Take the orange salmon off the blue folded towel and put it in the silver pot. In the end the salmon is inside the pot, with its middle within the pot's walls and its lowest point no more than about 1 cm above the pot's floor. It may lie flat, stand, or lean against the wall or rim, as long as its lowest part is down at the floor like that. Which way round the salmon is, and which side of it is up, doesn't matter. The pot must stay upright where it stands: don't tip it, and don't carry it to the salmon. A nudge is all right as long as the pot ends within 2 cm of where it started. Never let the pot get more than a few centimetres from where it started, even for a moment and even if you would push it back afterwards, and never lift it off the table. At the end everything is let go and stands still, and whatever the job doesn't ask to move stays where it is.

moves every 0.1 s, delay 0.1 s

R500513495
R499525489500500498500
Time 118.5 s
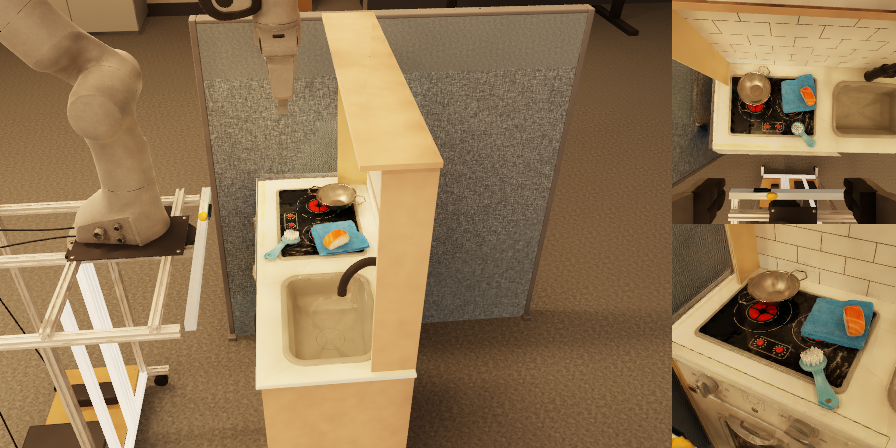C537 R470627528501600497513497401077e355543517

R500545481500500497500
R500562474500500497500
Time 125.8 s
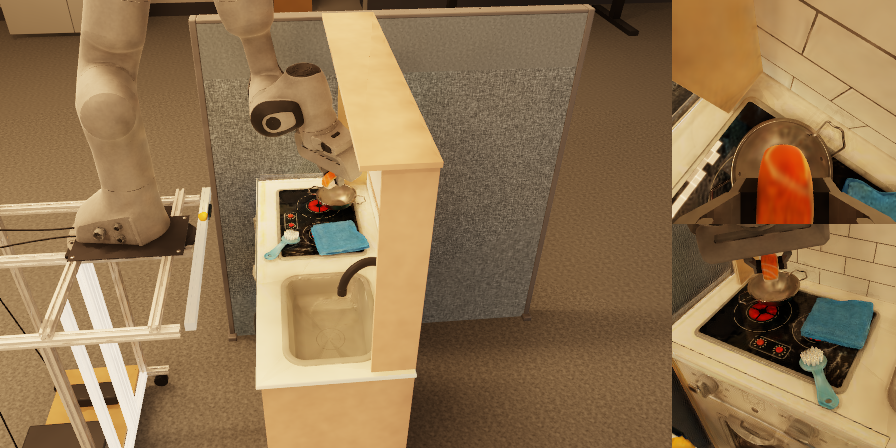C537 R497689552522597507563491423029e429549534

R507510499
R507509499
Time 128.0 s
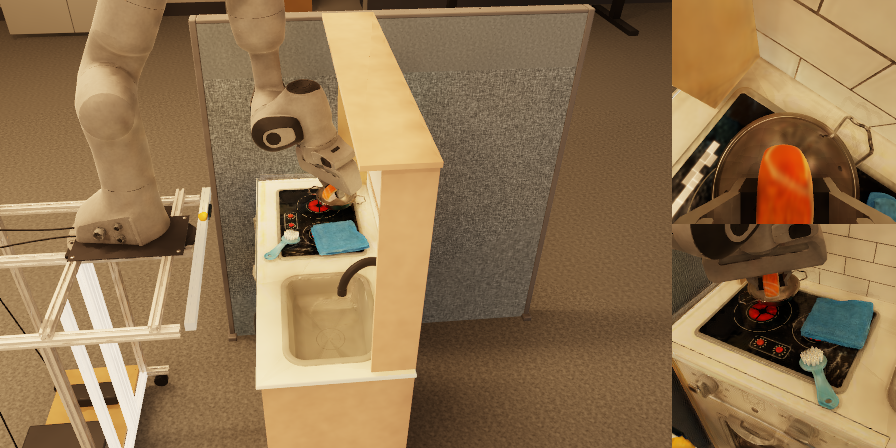C537 R497699552523597506562490423029e438556536

R504509500
R504507500
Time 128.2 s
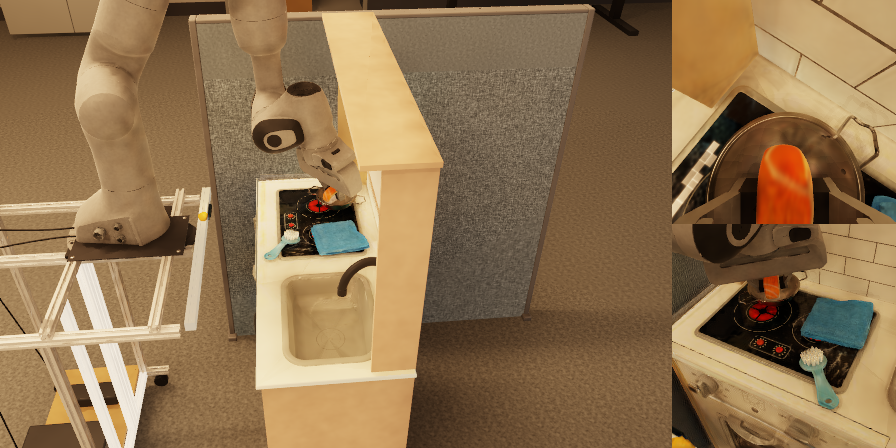C537 R498699552523597506562490423029e439557537

R503507499
R503507499
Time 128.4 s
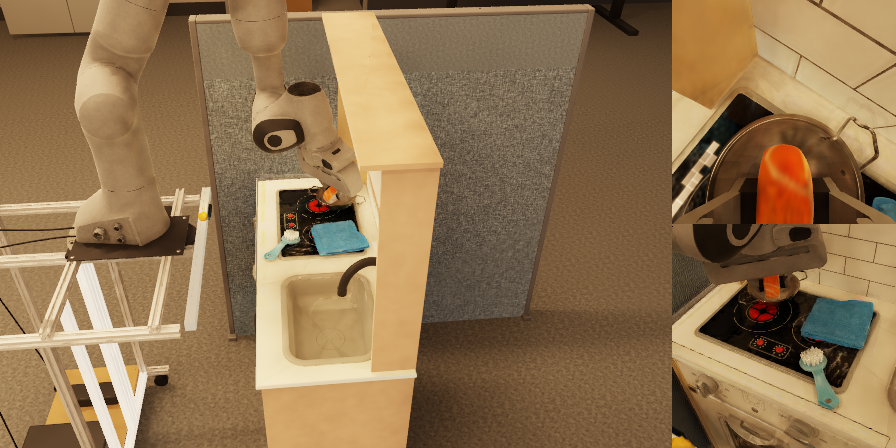C537 R498699552523597506562490422029e439557537

R502507499
R502507500
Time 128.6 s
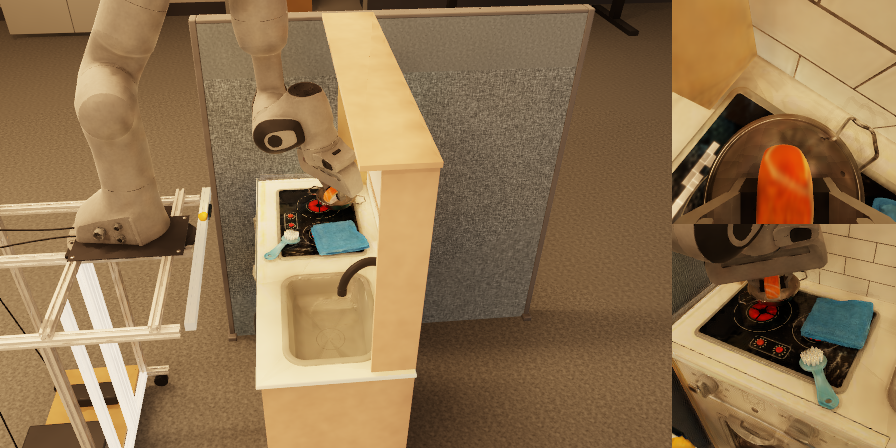C537 R498700552523597506562490422029e440557536

R501505500
R501502501
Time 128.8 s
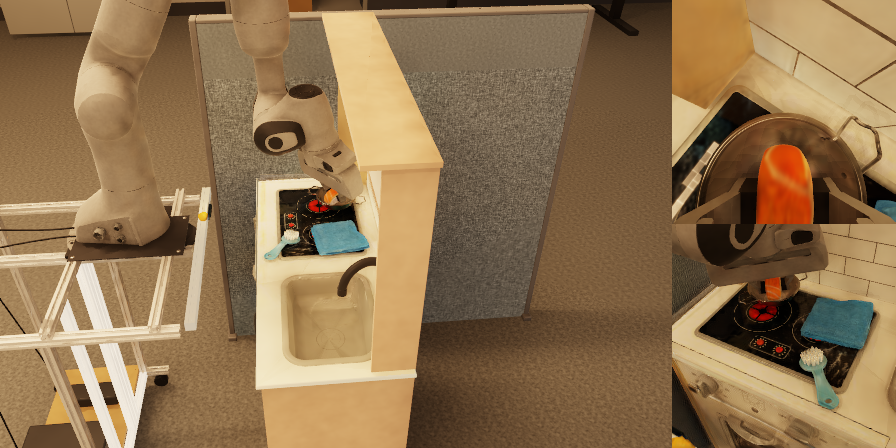C537 R498701552523597506562490422029e441558536

hold
hold
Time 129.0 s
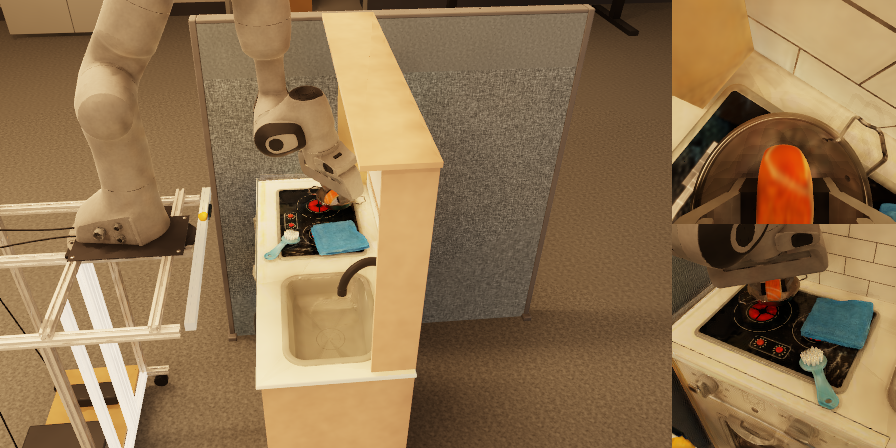C537 R499702552523597506562490422029e441559537

R499498500
R499498499
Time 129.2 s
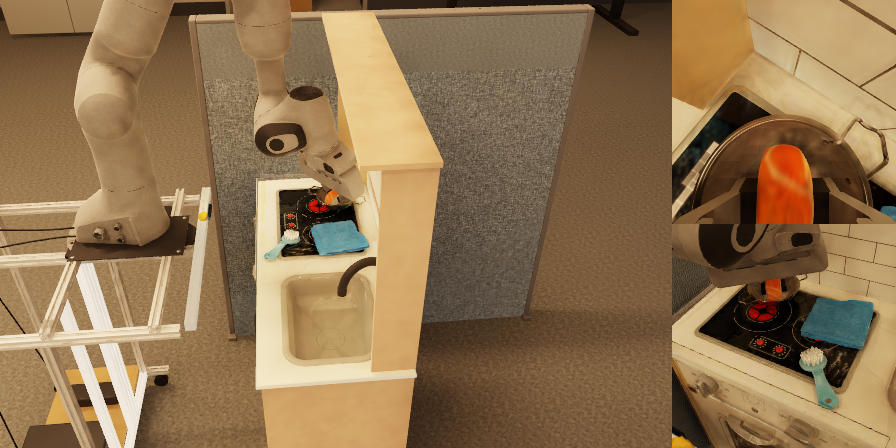C537 R499702552523597506563490423029e441559536

R499498499
R499498499
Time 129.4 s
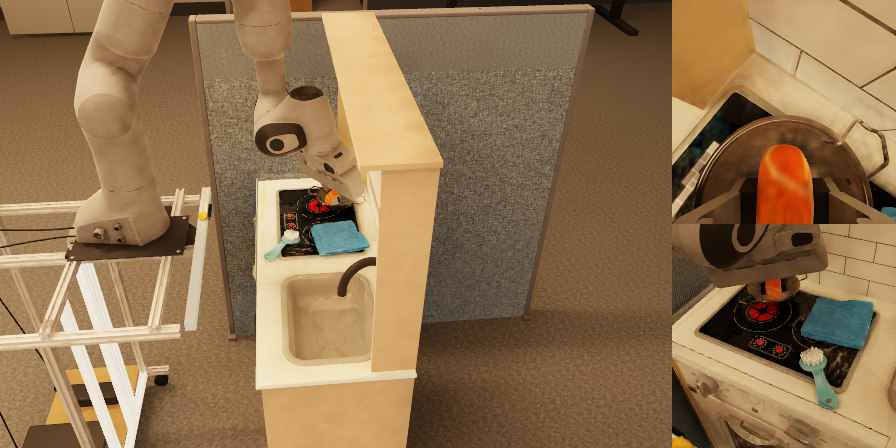C537 R499702552523597506563490423029e441559536

R499498500
R499498500
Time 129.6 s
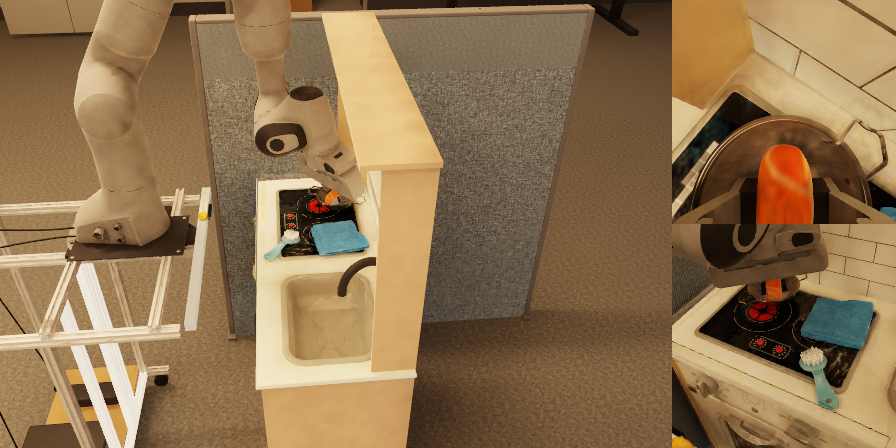C537 R499702552523597506563490423029e441559536

R499498500
R499498500500500500514
R499497500500500500513
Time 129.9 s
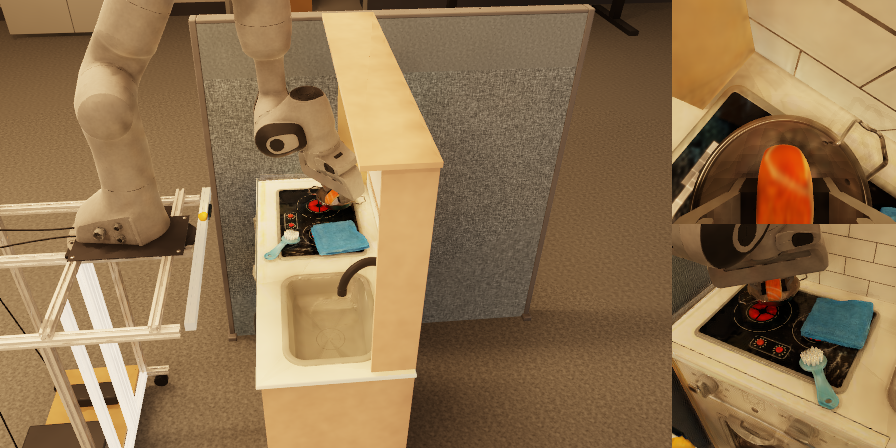C537 R499702552523597506563490423031e441559536

R499496500500500500508
R499495499
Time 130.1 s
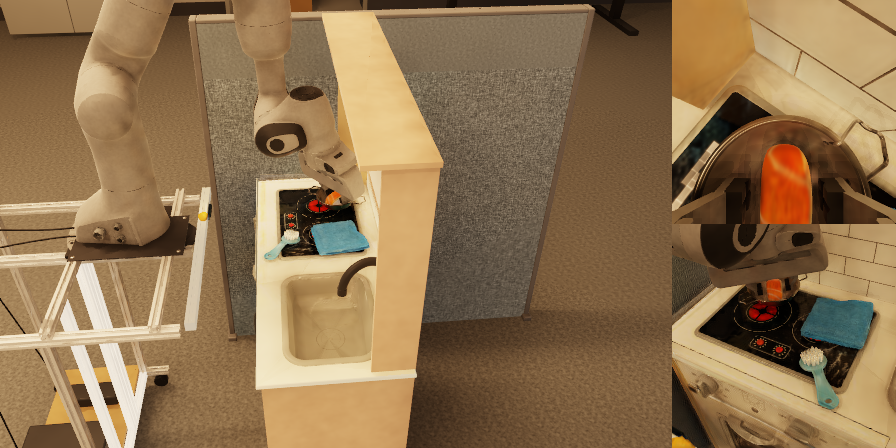C537 R499702552523597506563490423041e441559536

R497488499
R494482498
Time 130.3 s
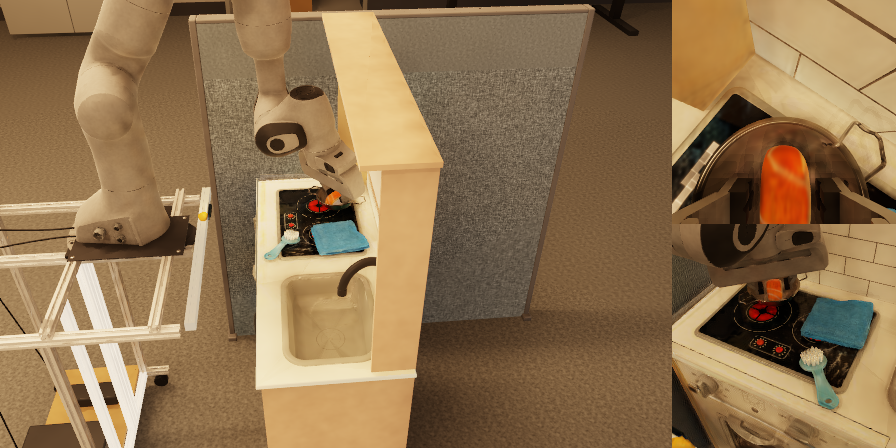C537 R499701553524597506563490423040e441558536

R488467496
R482453494
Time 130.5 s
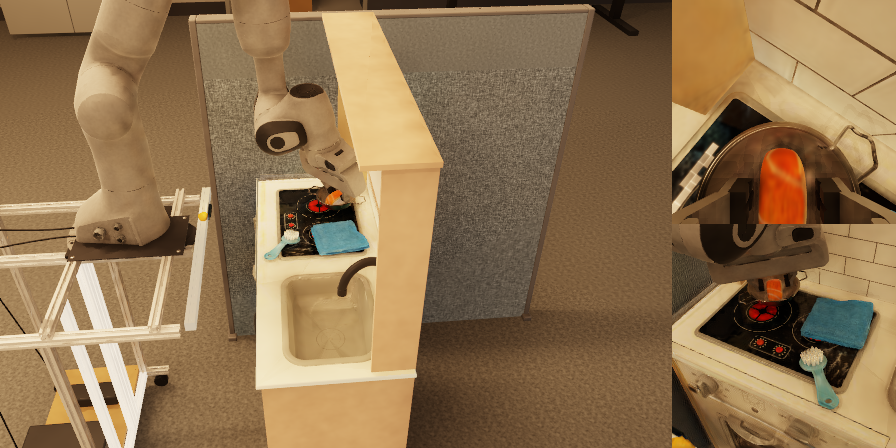C537 R500699553524597507563489423040e440557536

R478450493
R476451494
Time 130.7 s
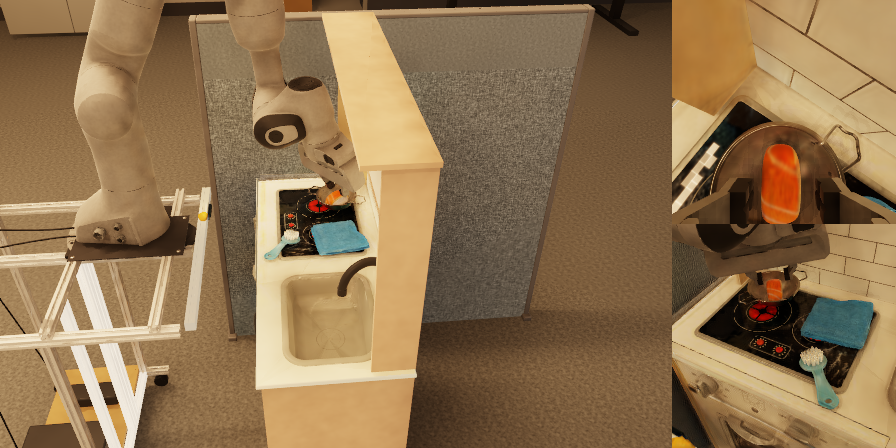C537 R499692551524597507563490423040e433552534

R479466497
R483481499
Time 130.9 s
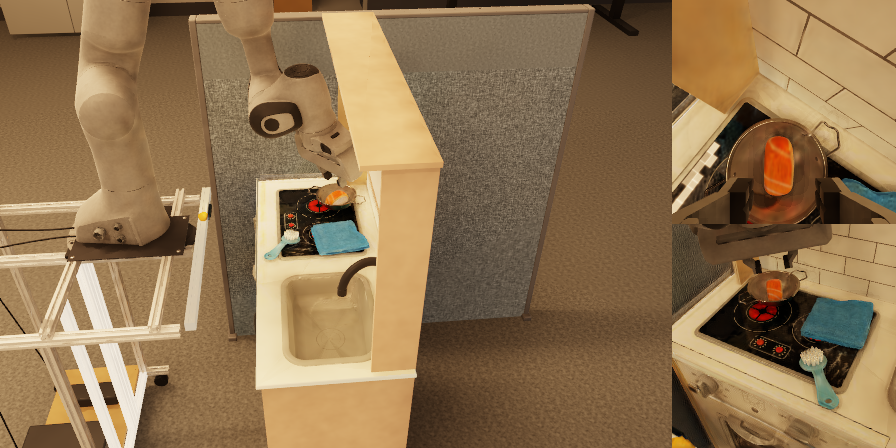C537 R496685551524597507563489423040e426547533

R488494500
R491501500
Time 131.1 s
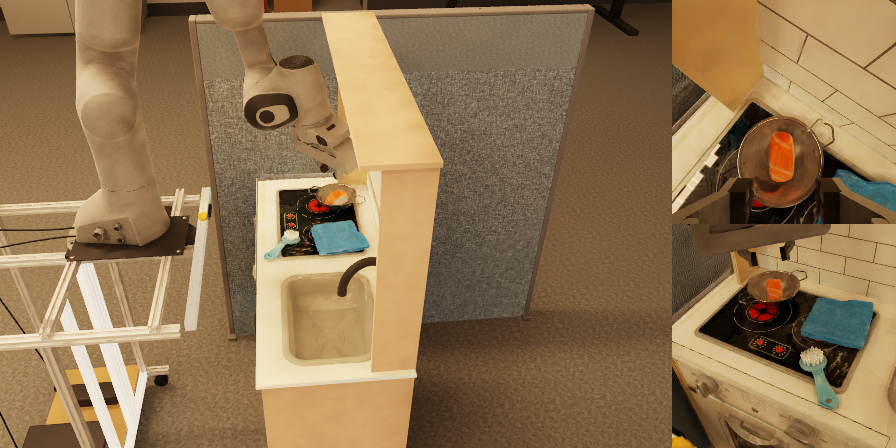C537 R495683551525597507563489423040e423546532

R494503500
R495503500
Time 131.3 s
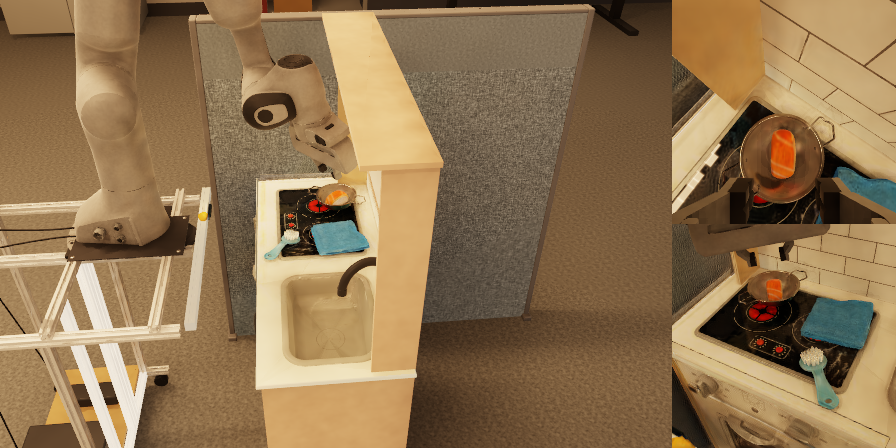C537 R494683550524597507563489423040e423545532

R496502501
R497501501
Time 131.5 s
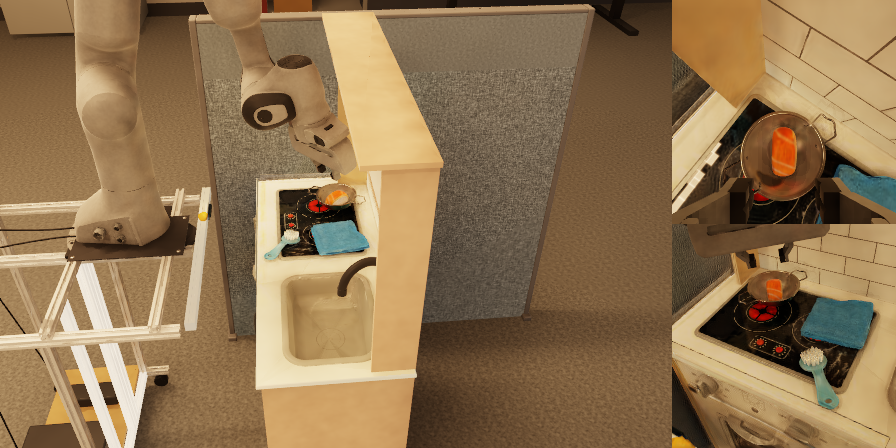C537 R494684550524597506563490423040e423545533

hold
hold
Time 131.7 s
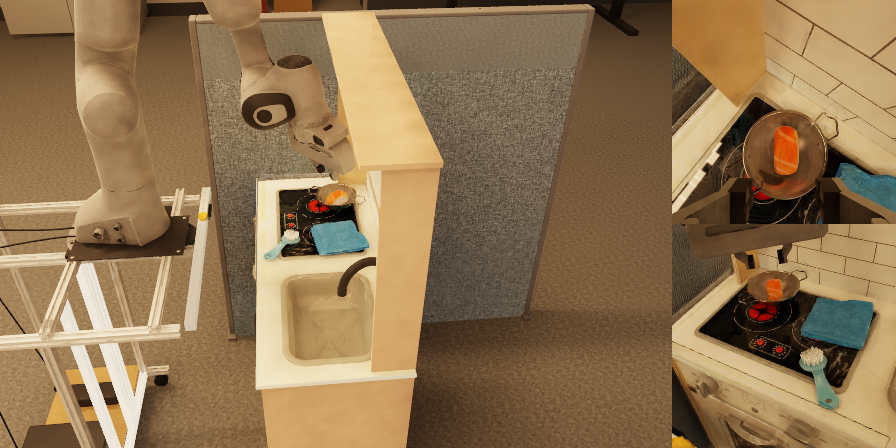C537 R493684551523597506563490423040e423545533

hold
hold
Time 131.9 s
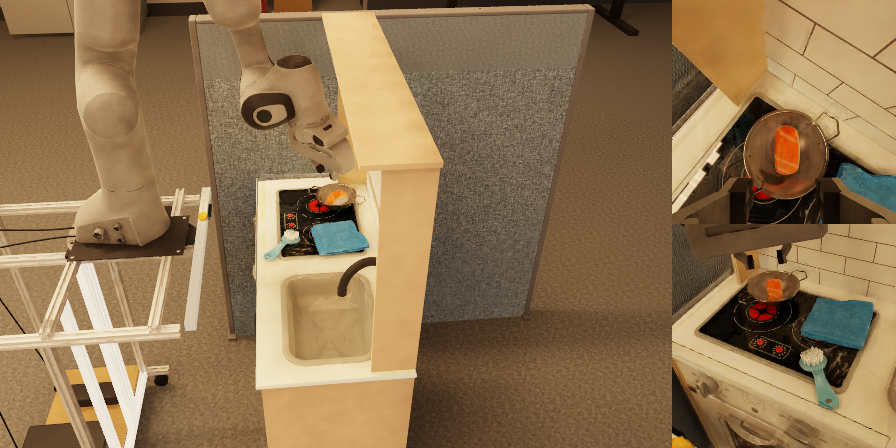C537 R493684551523597506563490423040e423545533

hold
hold
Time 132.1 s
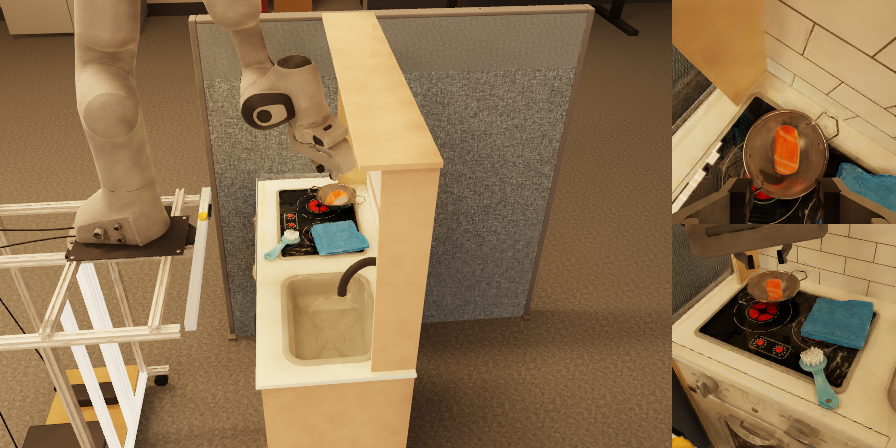C537 R493684551523597506563490423040e423545533

hold
hold
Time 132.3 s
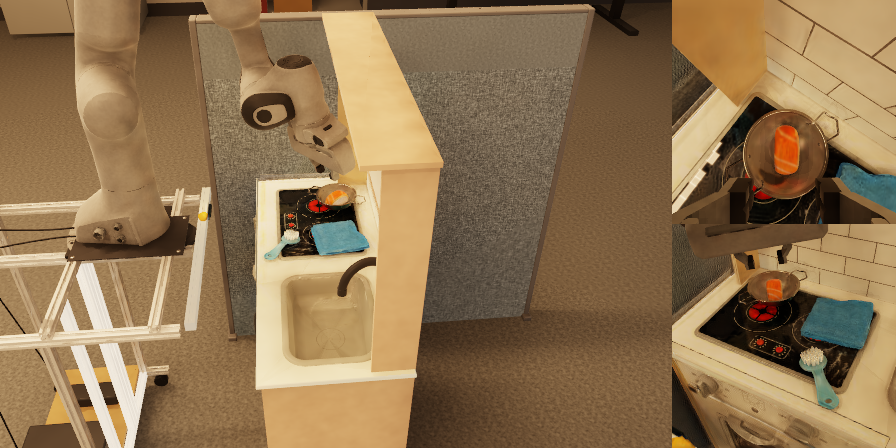C537 R493684551523597506563490423040e423545533

hold
hold
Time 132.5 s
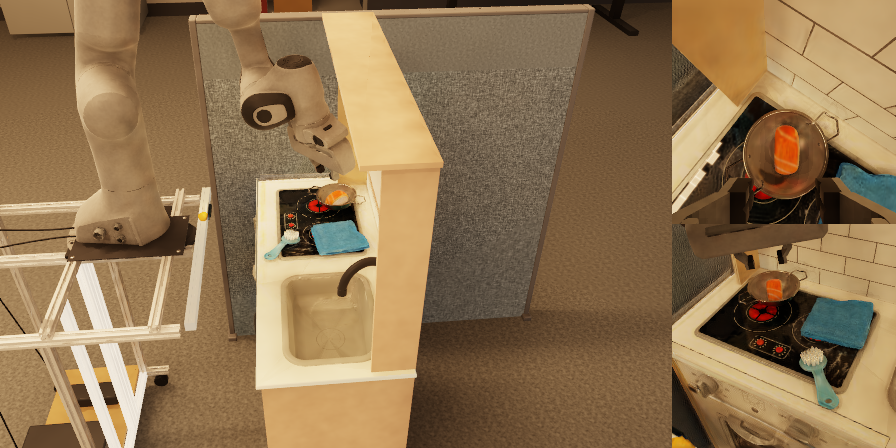C537 R493684551523597506563490423040e423545533

hold
hold
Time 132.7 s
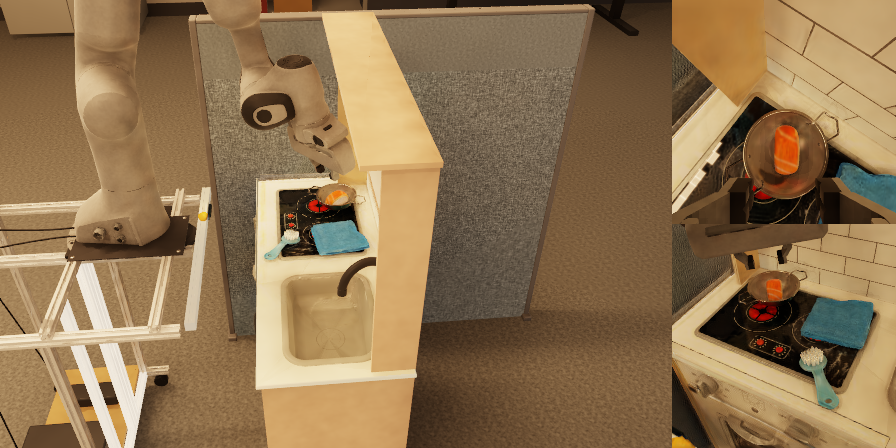C537 R493684551523597506563490423040e423545533

hold
hold
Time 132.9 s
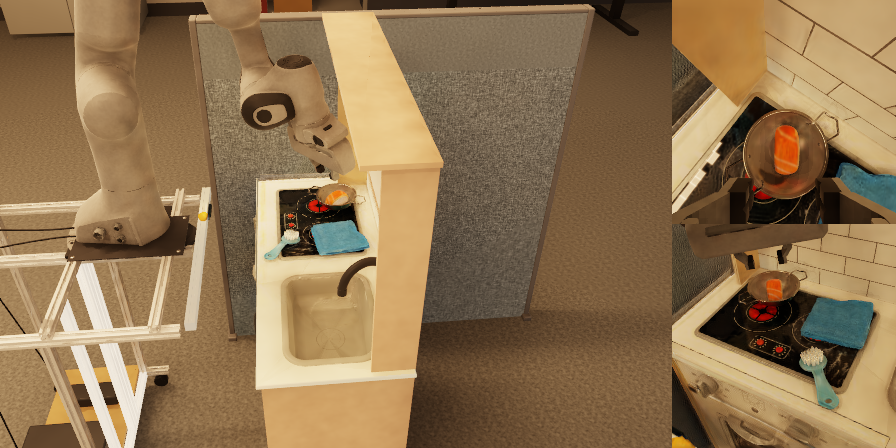C537 R493684551523597506563490423040e423545533

done
